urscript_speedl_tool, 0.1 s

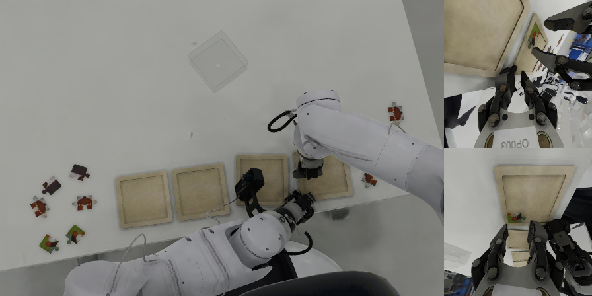R 172 1363 311, 1 100 -5, 14 -5 -99, 42. L 177 1375 235, 52 70 48, 52 -71 48, 6. Camera 1392, 0 97 24, 100 0 0

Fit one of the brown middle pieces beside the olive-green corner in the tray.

speedl(in_tool([0.009, -0.002, -0.006, 0.00, 0.01, -0.03]), a=5) # right
rq_move(161) # right
speedl(in_tool([0.000, 0.000, 0.000, 0.00, 0.00, 0.00]), a=5) # left
rq_move(238) # left
